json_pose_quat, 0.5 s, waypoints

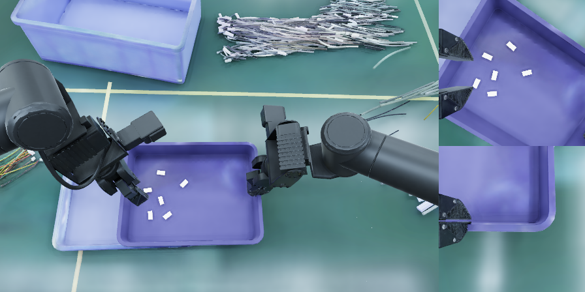R 395 -140 101, 0 13 -99, -1 -99 -13, 4. L 381 134 162, -1 -20 -98, -84 -53 12, 39. Camera 160 -8 872, 42 -5 -91, -3 -100 4
{"right": {"position": [0.395, -0.140, 0.101], "rotation": [0.064, -0.998, 0.003, -0.001], "gripper": 0.004}, "left": {"position": [0.381, 0.134, 0.162], "rotation": [0.092, 0.872, -0.478, 0.045], "gripper": 0.039}}

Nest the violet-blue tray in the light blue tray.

{"right": {"position": [0.392, -0.043, 0.100], "rotation": [0.065, -0.998, -0.001, 0.001], "gripper": 0.000}, "left": {"position": [0.398, 0.227, 0.163], "rotation": [0.039, 0.869, -0.493, 0.016], "gripper": 0.040}}
